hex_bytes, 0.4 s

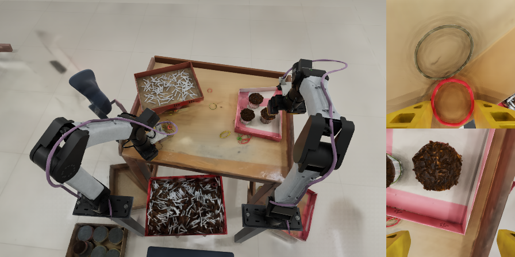R 351 740 528, 0 98 19, 100 0 2, 72. L -186 868 414, 9 99 8, 66 0 -75, 33. Camera 881, 0 85 52, 100 0 0

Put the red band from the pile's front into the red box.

8008008008008008003BC7917B7766800800800AA4
